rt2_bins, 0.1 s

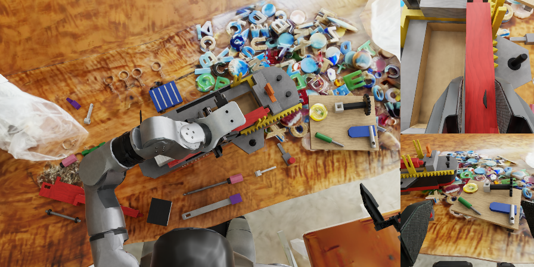R 194 -352 165, 89 37 -25, 37 -93 -3, 82. L 306 -68 102, 35 -60 -72, -87 -50 0, 23. Camera 117 -2 846, 23 1 -97, 4 -100 0

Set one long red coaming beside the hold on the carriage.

0 128 128 128 128 128 128 0 129 128 126 128 128 128 255
